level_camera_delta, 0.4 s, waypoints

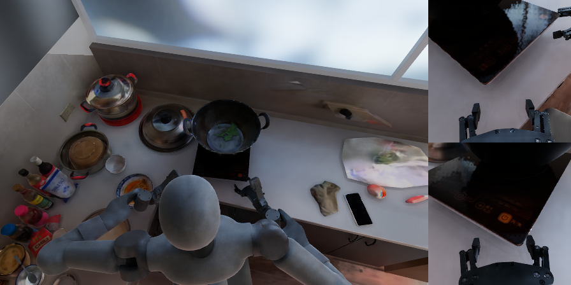R 114 1198 501, -43 38 82, 88 -3 47, 70. L -163 1176 491, 66 54 52, 62 1 -79, 69. Camera 1235, -2 85 53, 100 3 0

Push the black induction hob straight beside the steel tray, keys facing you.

R511499495501495501500 L510512514500500500501
